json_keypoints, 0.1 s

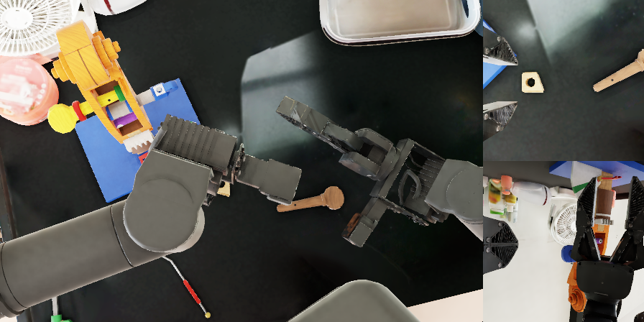R 352 -157 171, 83 55 12, -16 1 99, 1. L 327 -18 74, 0 -1 -100, -70 71 -1, 48. Camera 190 1 928, 16 -8 -98, -46 -89 0
{"right": {"points": [252.8, -223.3, 155.9, 353.5, -157.4, 160.3, 350.3, -157.1, 180.8]}, "left": {"points": [327.2, -16.2, 194.2, 303.2, 6.8, 73.9, 351.1, -41.9, 74.4]}}

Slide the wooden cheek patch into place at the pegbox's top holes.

{"right": {"points": [252.8, -223.1, 155.9, 353.6, -157.1, 159.9, 350.2, -156.8, 181.3]}, "left": {"points": [326.8, -19.3, 185.3, 302.4, 4.6, 65.1, 351.3, -45.3, 65.5]}}
